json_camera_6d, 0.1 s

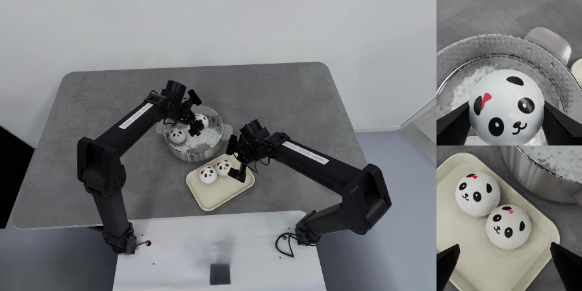R 54 61 837, -47 30 83, 28 -84 47, 91. L -76 -88 885, 48 16 86, 52 75 -42, 60. Camera 855, 0 -49 -87
{"right": {"position": [0.054, 0.061, 0.837], "rotation": [-0.834, -0.456, -0.311, 0.282, -0.836, 0.470], "gripper": 0.091}, "left": {"position": [-0.076, -0.088, 0.885], "rotation": [0.711, -0.648, -0.275, 0.516, 0.745, -0.423], "gripper": 0.060}}

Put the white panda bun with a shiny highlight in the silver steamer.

{"right": {"position": [0.051, 0.062, 0.842], "rotation": [-0.833, -0.455, -0.315, 0.281, -0.838, 0.469], "gripper": 0.092}, "left": {"position": [-0.073, -0.086, 0.892], "rotation": [0.711, -0.648, -0.275, 0.516, 0.745, -0.423], "gripper": 0.040}}
